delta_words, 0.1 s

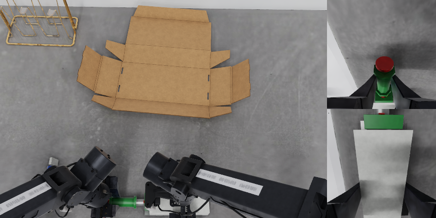R 57 822 153, 0 100 -2, 0 2 100, 60. L -107 816 151, 35 94 0, 0 0 100, 22. Camera 853, 1 89 45, 100 -1 0

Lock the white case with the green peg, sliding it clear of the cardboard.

R tipaway 0 close 12 L right 4 down 1 near 1 tipright 1 close 22
